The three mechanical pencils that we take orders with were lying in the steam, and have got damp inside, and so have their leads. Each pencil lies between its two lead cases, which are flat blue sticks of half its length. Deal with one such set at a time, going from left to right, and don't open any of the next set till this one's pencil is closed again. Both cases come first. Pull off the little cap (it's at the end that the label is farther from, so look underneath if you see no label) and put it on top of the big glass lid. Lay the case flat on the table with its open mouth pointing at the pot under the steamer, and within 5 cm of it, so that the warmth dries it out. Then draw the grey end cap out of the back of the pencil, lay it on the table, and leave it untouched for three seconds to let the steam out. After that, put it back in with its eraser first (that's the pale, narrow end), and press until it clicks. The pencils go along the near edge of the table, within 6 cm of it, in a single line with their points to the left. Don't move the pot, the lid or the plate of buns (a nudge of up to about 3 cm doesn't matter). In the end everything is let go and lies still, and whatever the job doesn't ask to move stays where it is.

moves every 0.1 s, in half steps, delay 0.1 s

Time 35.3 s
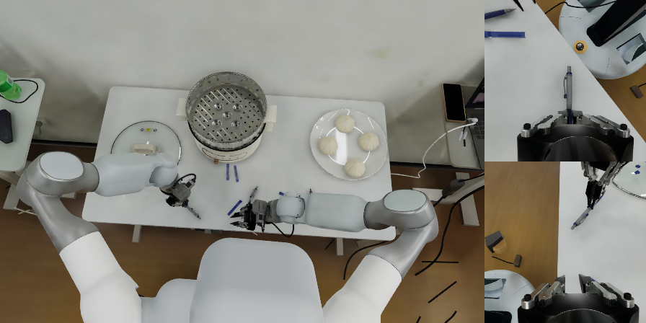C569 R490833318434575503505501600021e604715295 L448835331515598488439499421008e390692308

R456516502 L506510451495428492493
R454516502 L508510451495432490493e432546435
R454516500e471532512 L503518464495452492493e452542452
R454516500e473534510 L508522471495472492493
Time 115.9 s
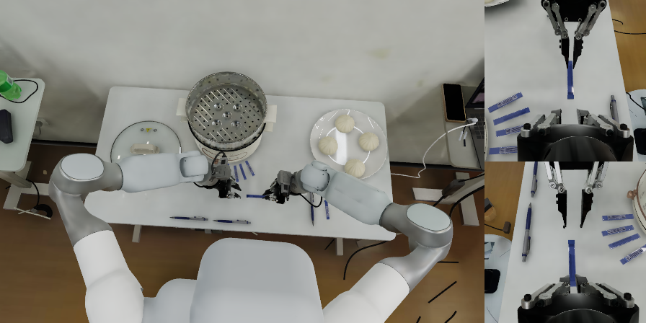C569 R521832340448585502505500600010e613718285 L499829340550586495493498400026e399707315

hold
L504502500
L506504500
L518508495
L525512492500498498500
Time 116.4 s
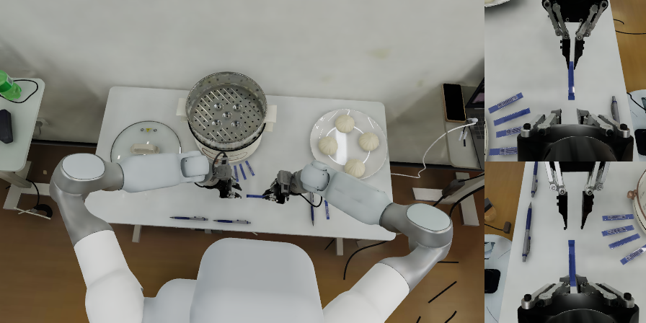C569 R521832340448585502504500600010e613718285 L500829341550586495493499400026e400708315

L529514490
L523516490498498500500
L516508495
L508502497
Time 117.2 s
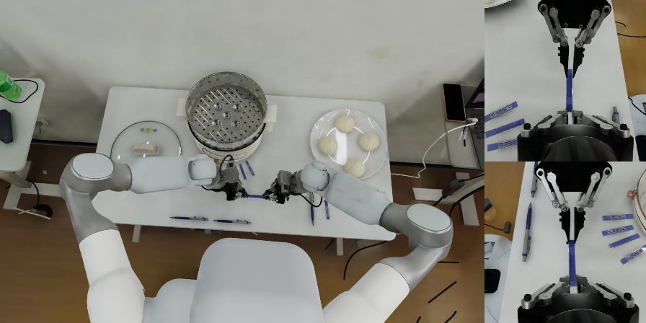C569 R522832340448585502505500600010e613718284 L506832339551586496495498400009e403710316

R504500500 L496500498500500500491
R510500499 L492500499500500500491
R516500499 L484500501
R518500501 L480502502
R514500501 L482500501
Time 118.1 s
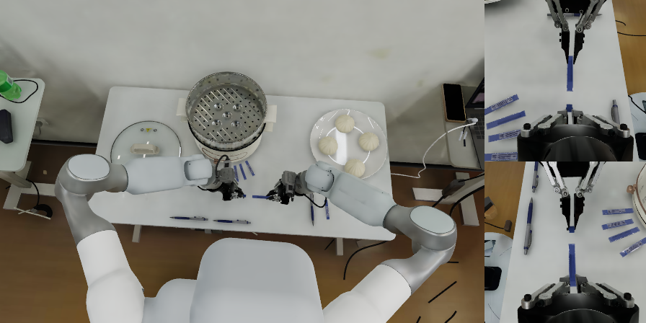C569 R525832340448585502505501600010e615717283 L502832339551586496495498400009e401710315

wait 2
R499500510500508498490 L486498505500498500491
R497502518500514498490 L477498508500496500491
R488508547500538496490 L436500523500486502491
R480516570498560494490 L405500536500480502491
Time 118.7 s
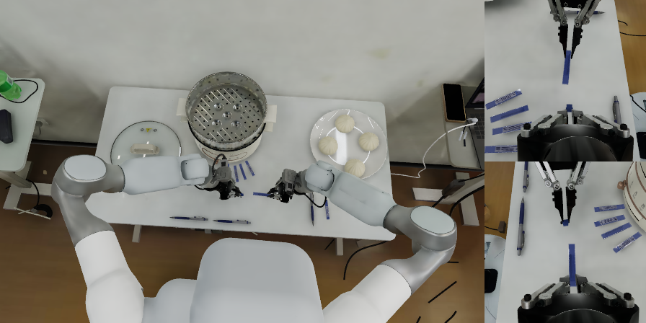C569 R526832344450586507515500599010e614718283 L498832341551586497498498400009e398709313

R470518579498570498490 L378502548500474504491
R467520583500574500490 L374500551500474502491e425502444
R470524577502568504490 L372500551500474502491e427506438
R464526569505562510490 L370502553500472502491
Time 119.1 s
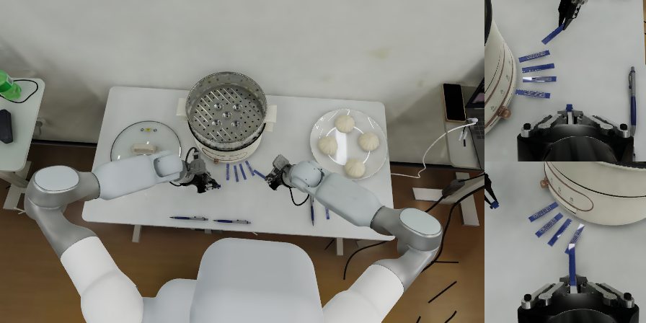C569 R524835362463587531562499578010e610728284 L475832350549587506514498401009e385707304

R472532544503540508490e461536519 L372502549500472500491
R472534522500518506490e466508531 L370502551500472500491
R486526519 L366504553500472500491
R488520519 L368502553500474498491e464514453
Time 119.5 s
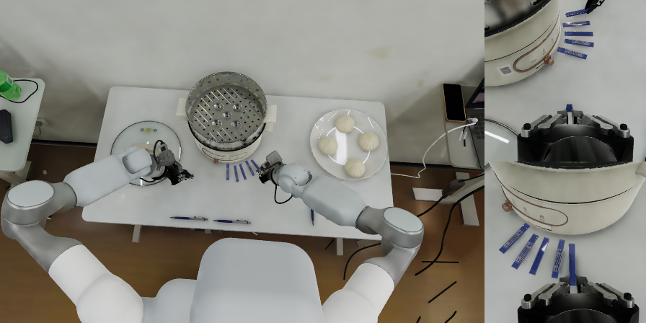C569 R520841370468585541580501561010e603736287 L450832359547587515533498406009e375707294

R489514509 L368504551502474498491e468520454
R492508503e490478523 L374506551502472498491
R496504498498500500514e492470525 L411514535500480500491
R502498506500498498513 L440522523500488500491
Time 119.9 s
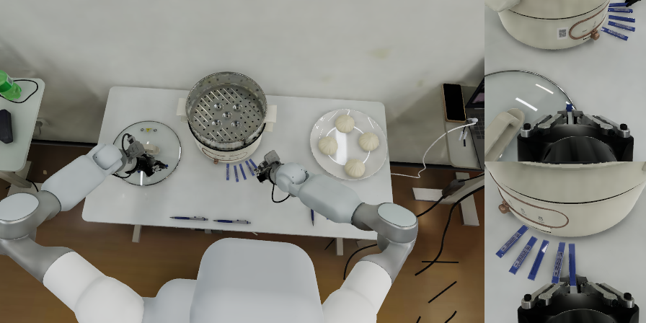C569 R518844371468585541580501560011e601735290 L423833370544586524550499413009e370710287

R500498506502500498511 L477528508
L492532501
R496502496e494474519 L504522498
R496502496e494468523 L502514500
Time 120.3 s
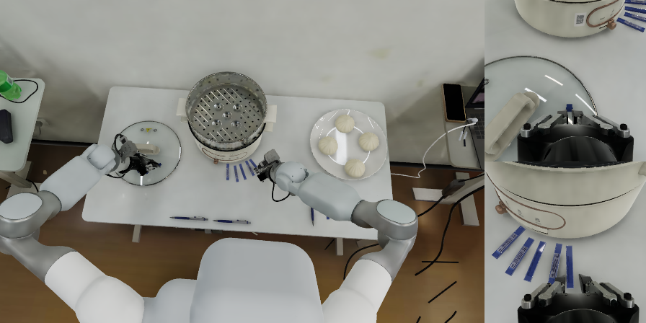C569 R518844371468585541580501560021e600732291 L420837370544586525551498414009e370712288

R502498504 L500506502500500500514
L502504500500500500514
L502504500500500500511
Re497484510 L502504498
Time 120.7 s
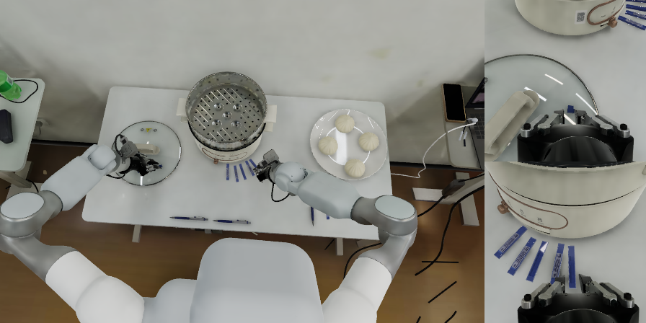C569 R518843372468585542580500560021e600730293 L420838371544586525552498414020e371712288

Re497486508 L502504498
hold
hold
hold
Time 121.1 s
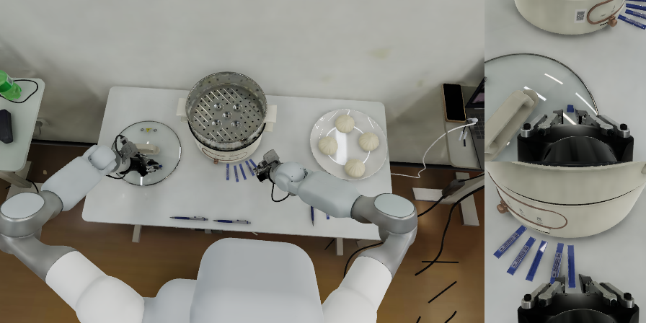C569 R518843372469585542580500560021e599729294 L420838370544586525552498414021e371712288

hold
hold
hold
hold
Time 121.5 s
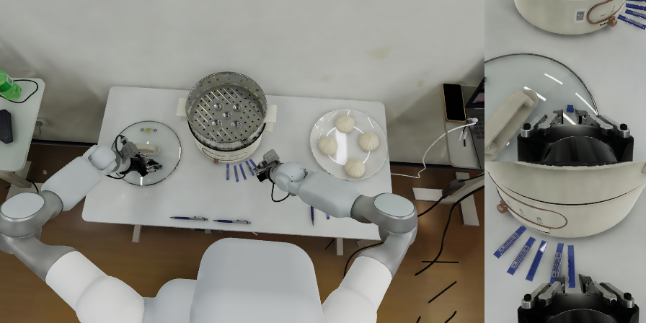C569 R518843372469585542580500560021e600728294 L420838370544586525552498414021e371712288

R500490500 L500490500
R500480500 L500480500
R509466491498502500500 L510464497500502500500
R521458486e527464492 L518454495500504502500
R557468461500512500505e552464468 L562462479500514502505
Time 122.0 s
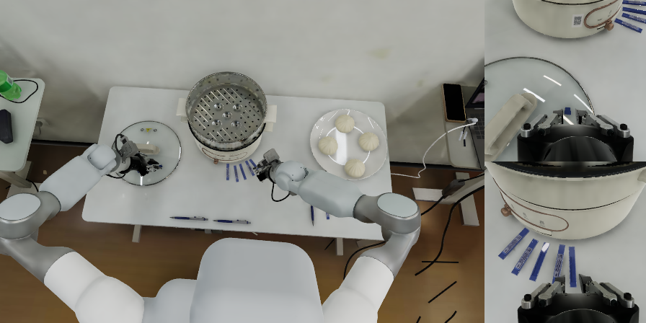C569 R518839370469586541580501560021e602726293 L421834370544586524551498414021e370711287

R589482436500522498505 L599472464500524502505
R613498410496526498500 L626484447498530500500
R619502404496528500500 L632486447498530500500e516512521
R622506402496530498500 L632488445500532502500e520520522
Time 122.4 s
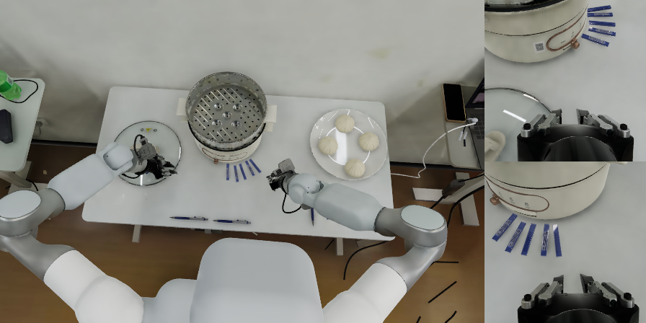C569 R534835359475585545588500548026e614721283 L440830363546587517537498407025e371709290

R622508400496530498500 L638488442500532498500
R620506400498528500500 L638490440498532498500
R624506397498528500500 L630492443500530500500
R624506397498530498500e548474376 L630490447502530498500
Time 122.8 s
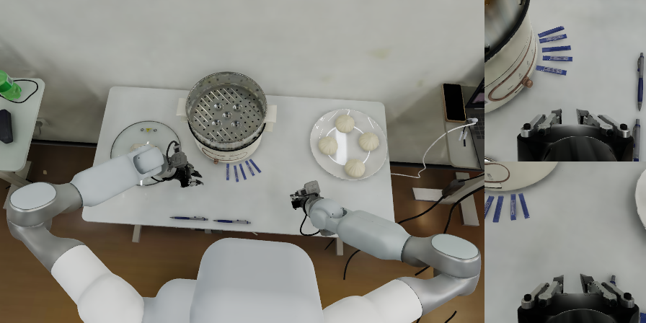C569 R558835339485586549596501528026e627716261 L470828350548587505513498401025e379712298

R624504399498530498500e538470376 L628488447500532496500e550524542
R616504400500528500500 L603490457500526498500e545524534
R613504404500526500500 L581494465500518498500
R578506429498518500500 L541498481500510498500
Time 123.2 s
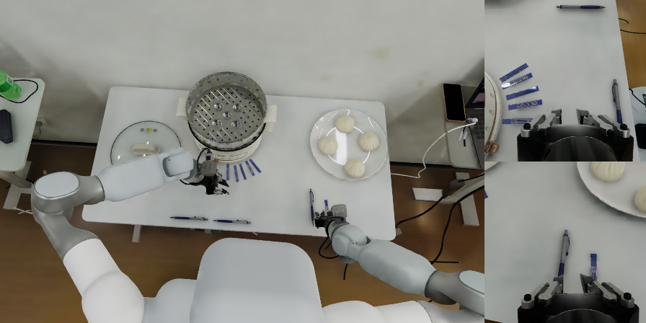C569 R577835324493585552599501511026e633710243 L490826343550586497496498400025e386715304

R551504456498512498500 L513500493
R518500480
R507500489 L496502500
R502500496
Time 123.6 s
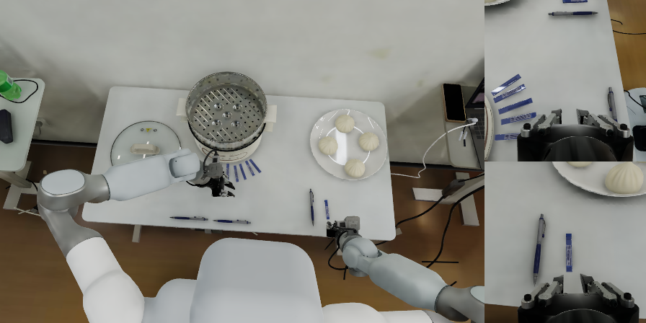C569 R585836317498585552600500504026e634706236 L493826341551586495493498400025e389716306

R502500496
R500500496
R500500496
hold
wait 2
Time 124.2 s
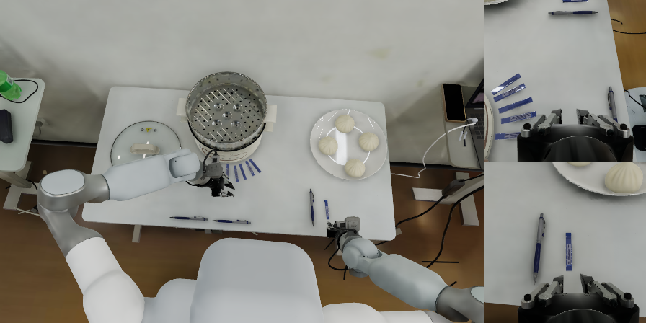C569 R585836317498585552600500504026e634706236 L493826341551586495493498400025e389716306

hold
R499508510
R498514520
R495524535
R492530545
R491530539
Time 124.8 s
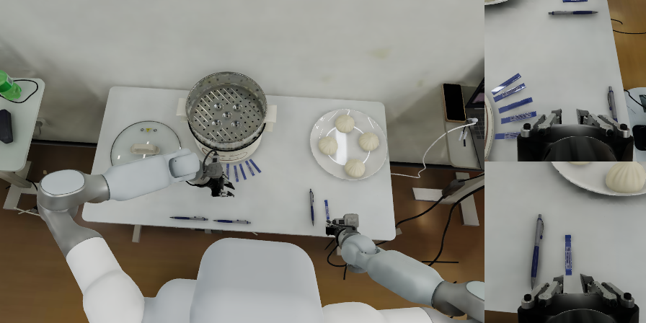C569 R586839320498586552600500504026e633709239 L493826341551586495493498400025e389716306

R490528527
R493520513
R494512504 Le504488506
R496506502500500502474 Le504488506
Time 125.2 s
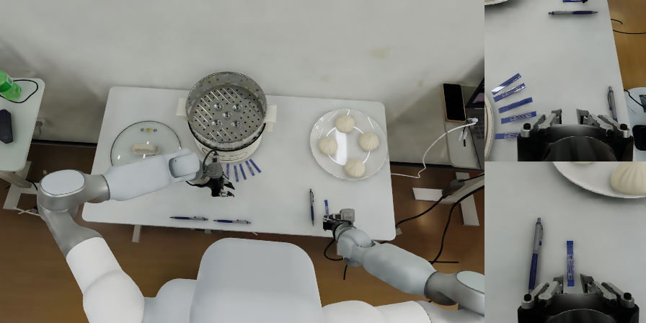C569 R585843325498585552600500504026e632713244 L493827340551586495493498400025e389716306

R498504500500500502473 L502496504
R498504500500500500483 L504496504
R500504500500500500490
R500490500500500500490
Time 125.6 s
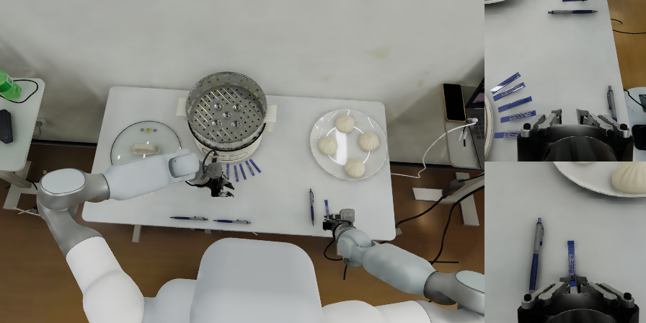C569 R584844325497585552600501504010e632713244 L493826341551586495493498400025e389715307

R500476500500500500490
R490456503498494498490
R483442511498488498490
R444450525494464497490
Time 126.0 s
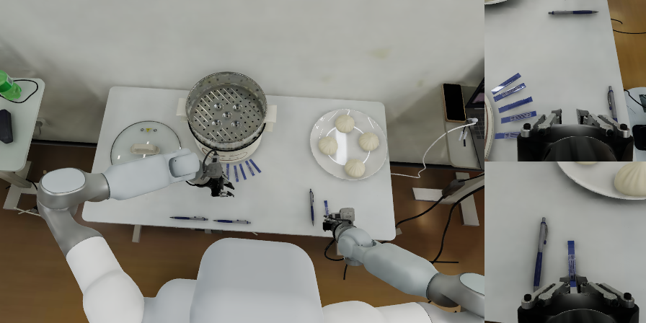C569 R582838324496587549600500509010e632711244 L493826341551586495493498400025e389715307

R412466531487442493490
R385476544490428497490 L506502500
R376482550492422499490e478530578 L510504499
R378488548496422500490e471528589 L514506497
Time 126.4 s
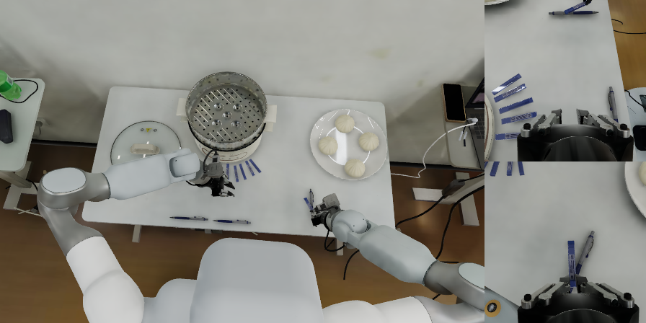C569 R566834327481591536587499548010e631711250 L494826341551586495493499400025e390715307

R369488547498422506490 L514508497e515498511
R373492541501420508490 L516510495e515498513
R375490544505420510490 L514508497
R381490542507424513490 L512506499
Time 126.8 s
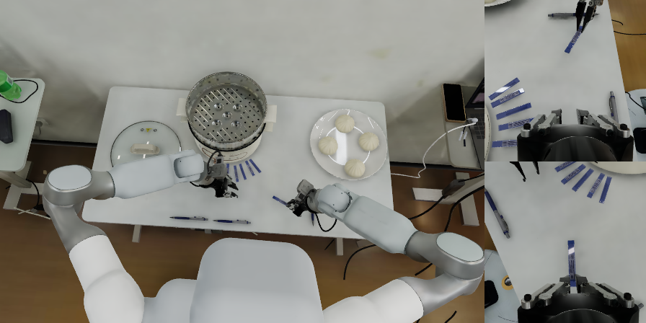C569 R542833334461590517547504588010e624715268 L497828341551586495493498400025e392715309

R387492539509428515490 L512508499
R424496528509452509490 L508508497
R455498520506476505490 L506506496
R481498508502490504490 L502504498
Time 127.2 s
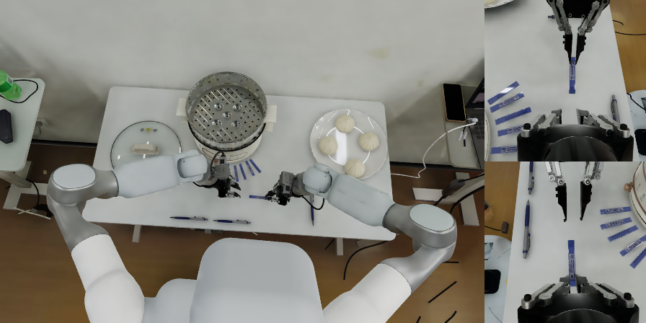C569 R523832340448586503508501600010e614716284 L499828341551586495493499400025e394716310

R494500504
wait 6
L504502498
L506502498
L518508495500498500500
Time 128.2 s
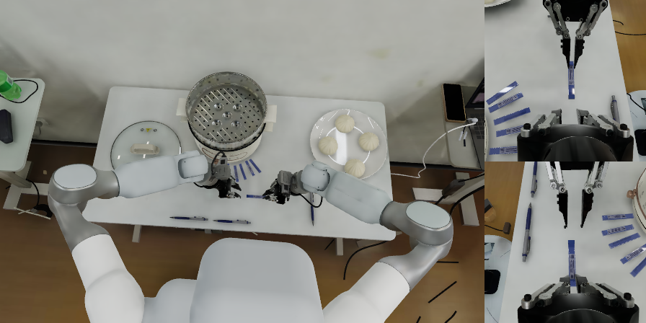C569 R522832340448585502505500600010e613716286 L500829340551586495493498400025e395716310

L526512494
L529514488
L525514492500498500500
L516508495
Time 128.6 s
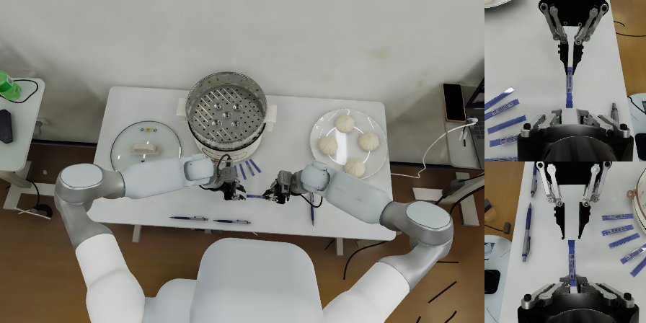C569 R522832340448585502505500600010e613716286 L505831339551586496495498400025e398718312

L508502497
L502500500500500500474e507488507
L500500500500500500474e507486507
L498500504502500502483
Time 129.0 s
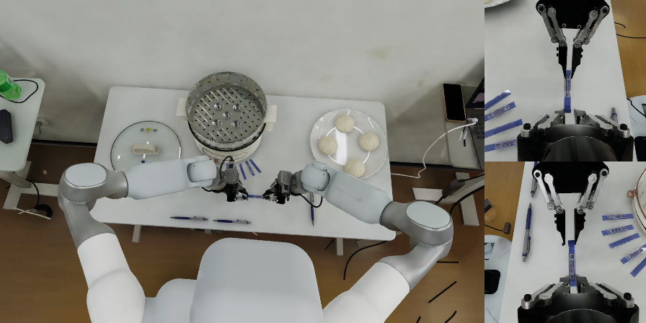C569 R521832340447585502505501600010e613716286 L506832338551586496495498400013e399719312

L500498502500500500491
R506498502 L496498500500500500491
R510498501 L490498501500500500491
R516500501 L484500501
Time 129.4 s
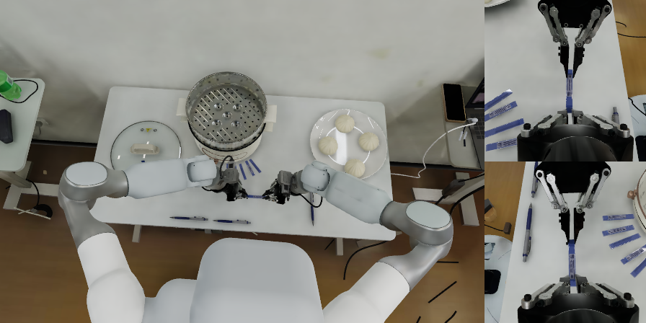C569 R522832340447585502505500600010e613716286 L506832339551586496495498400009e399718313

R520500498 L480500500
R518502497 L484500501e494484500
R516500499 L488498501e498484502
R510500497 L492498503
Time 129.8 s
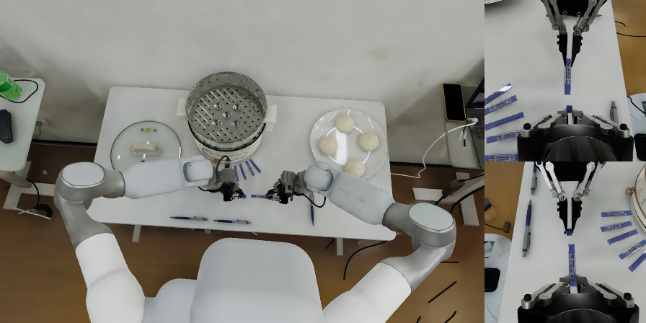C569 R524832340447585502505500600010e614715284 L503832339551586496495498400009e398717312

R506500500
hold
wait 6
R501502512500506498490 L491500507
R502504524500514496490 L479500512500496500491
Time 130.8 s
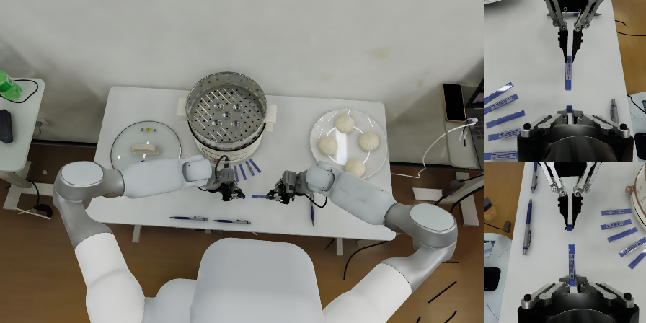C569 R526832341448585503506501600010e614716284 L502832339551586496495498400009e396715311

R500512568500538496490 L439502537500486502491
R496518601498560496490 L408502554500480504491
R496524619500570498490 L385502570500474504491
R490526623502572502490 L381500570500474502491
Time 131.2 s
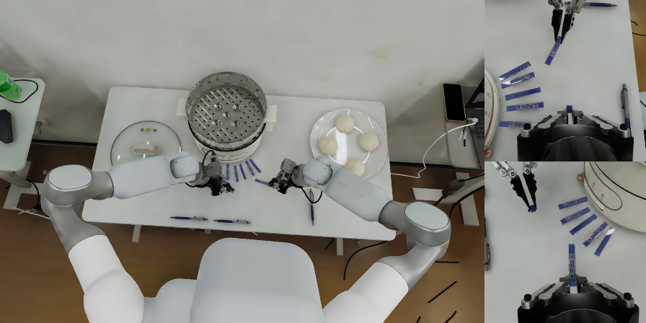C569 R528834360456587522544500590010e611721286 L486832348550587502508498400009e389714307

R486530597502556506490 L376502572500474502491
R480532570500538506490 L376502572500474502491e454508456
R481534538500520504490 L378502574500472502491e458514457
R477532518 L378504572500470500491
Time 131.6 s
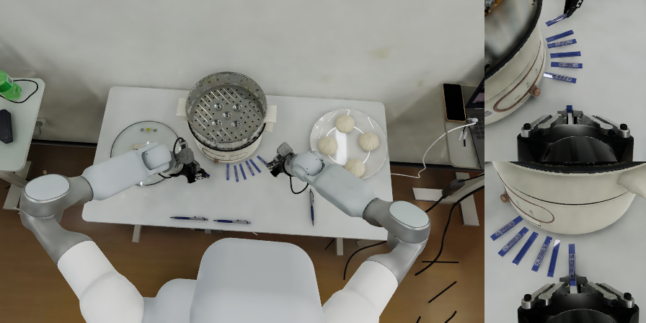C569 R527839375462585536568500573010e605729289 L465831360548587510523499403009e381712300

R482524505e478498522 L377504568500472500491
R488516503e482488522 L373504571500474500491
R494506504500498498514 L379506568500474498491
R496502504500500498513 L381508568500474498491e491522483
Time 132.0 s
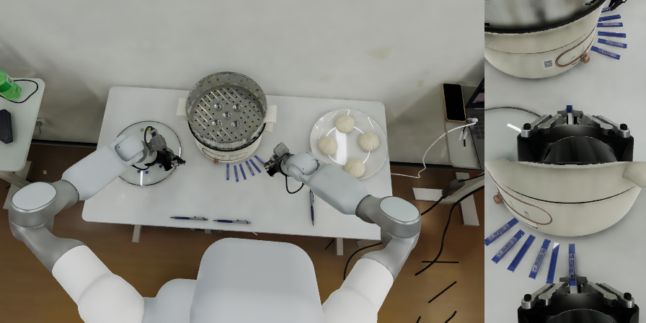C569 R525843377462585536569501572010e601730292 L442831374546587519541498409009e376714295

R494500500500500500511 L410516548500480500491e497526490
R496500498 L440524531500486500491
Re495480514 L477530510
Re493476517 L494532502
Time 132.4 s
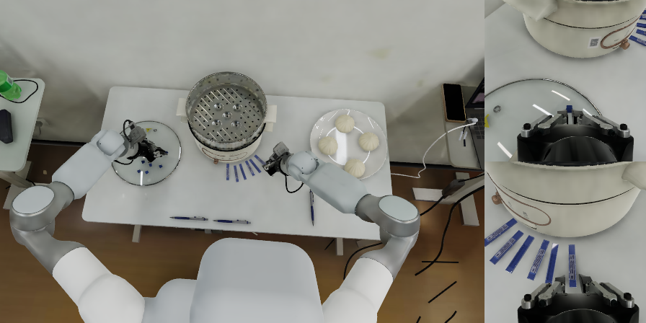C569 R525843377462585536570501572021e601729293 L426834383544586525552499414009e376717293

L504522498
R496498500 L502514496
L502508498500500500514
L504506498500500500514
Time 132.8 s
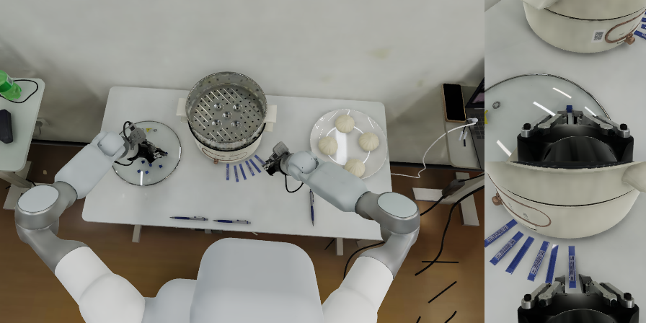C569 R524843377462585536569500572021e600727294 L426837383544586525552499415010e377719294

Re495482512 L504504498500500500512
Re495484510 L504504498
L504504498
L504504498
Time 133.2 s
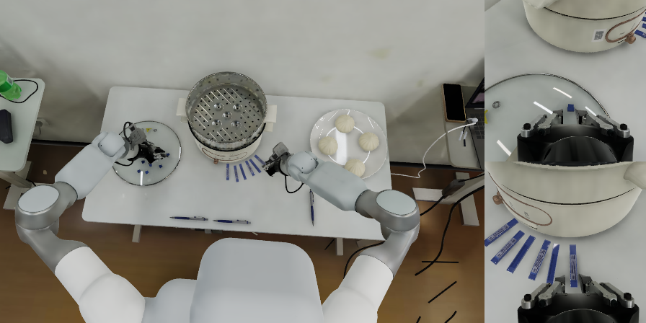C569 R524843377462585536569500572021e600725295 L426838383544586526552499415022e377719294

hold
hold
hold
hold
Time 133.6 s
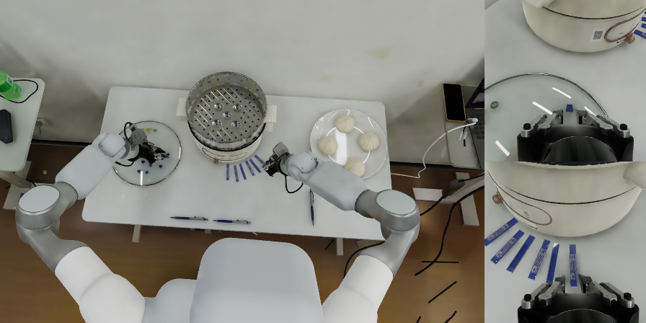C569 R524843377462585536569500572021e600725295 L426838383544586525552499415022e377719294

hold
hold
R500490500 L498490500
R500480500 L500480500
R508468497500494496500 L507464493500502500500
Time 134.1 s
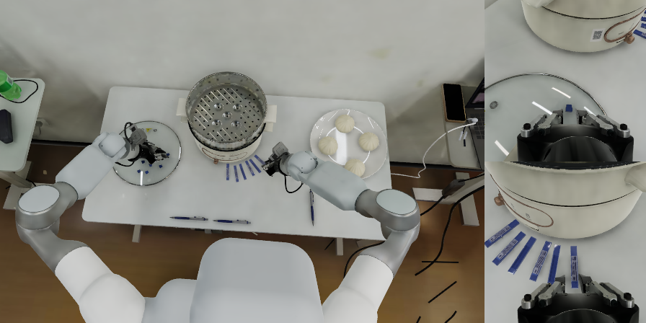C569 R524842377462585536569501572021e600724296 L426838382544586525552498415022e377719294

R516460495501488492500 L515456487500506500500
R531468481505466482505 L551466458500514498505
R545482466504446472505e503426518 L581480431500518498505
R561492459503434468500e496420520 L603492407498524498500
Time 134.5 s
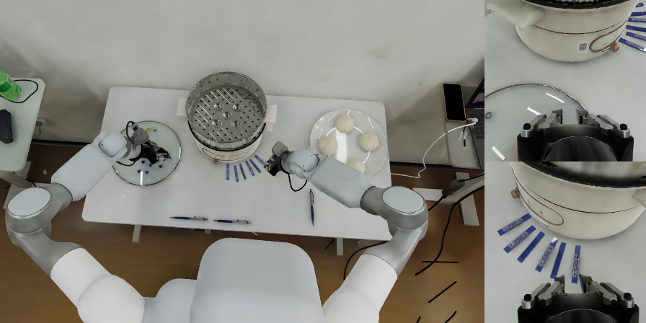C569 R527837373464588530555494584024e602717296 L432831377545586523547498412024e374715292

R561490461505428467500 L608494403498526498500
R561494457502426470500 L608496403500526498500e493514485
R559496455500424472500 L606496401500524498500e495520486
R561496459498424474500 L608498399500524496500
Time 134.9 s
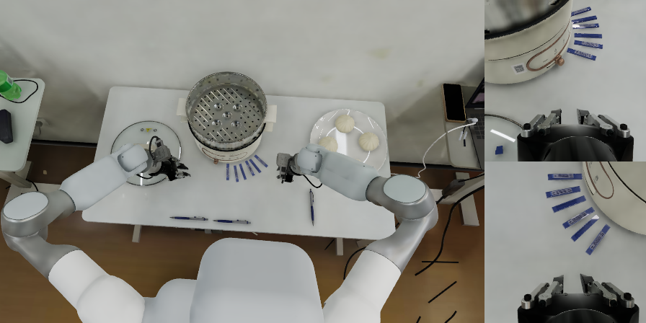C569 R538836364471595515503485599026e600704300 L453831360549586515532498405026e373716290

R561496457496424476500 L610498399500526494500
R561496459496422480500e498478502 L610498399500526494500
R561498459495422484500e502486498 L608500397500524496500
R561498457491426489500 L608500397500524496500
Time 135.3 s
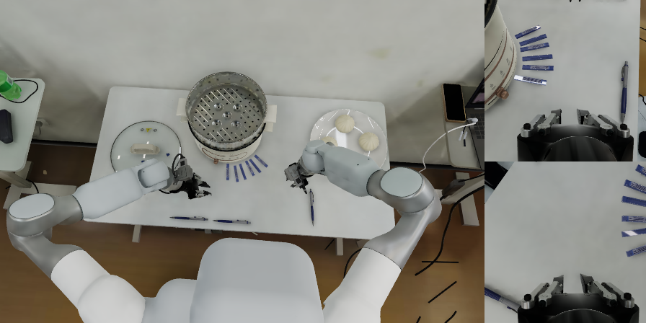C569 R549835355482598498446491583026e597696302 L474831341553584507516498401026e374719291

R567498456489424489500 L610500395500526494500
R563498459487422493500 L602500401500524494500e530538518
R561500461488422495500e504502498 L597500406500524494500e534540517
R557500463488428499500e508508495 L571498434500516494500
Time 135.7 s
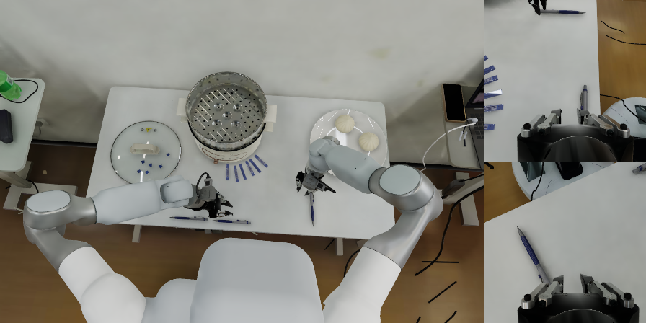C569 R562835344495598480405502533026e595693303 L497831320557582497497498400026e380725295

R549502460484434503500 L541496461500510496500
R540502473488456501500 L513500485
R529498492494476497500 L505500492
R518494505500488496500
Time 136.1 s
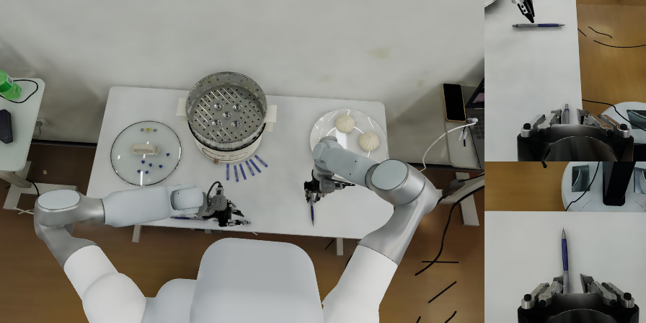C569 R567836337498596471400499502026e591690306 L502830316558581495493498400026e383727297

R515496507502494496500
R504498504
hold
hold
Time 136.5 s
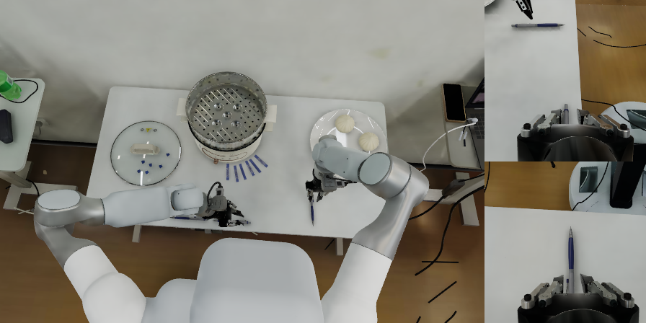C569 R569835337501596471400500498026e585686308 L502830316558581494493498400026e383728297

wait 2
R502506496
R501512492
R501520482e485506509
R500528476e479508512
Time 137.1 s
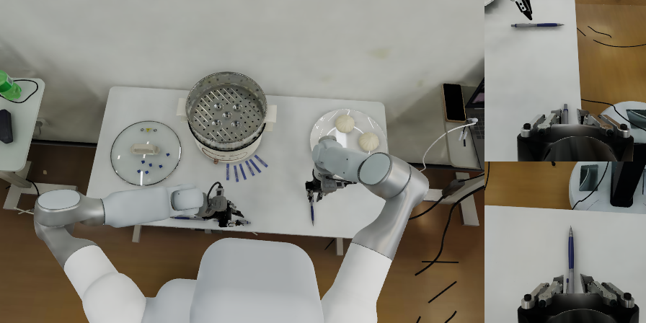C569 R569836337501596473400500499026e585686309 L502830315558581494493498400026e383727297

R500532478
R497534484 Le503488510
R499526492 Le505486510
R500516498 L502496504
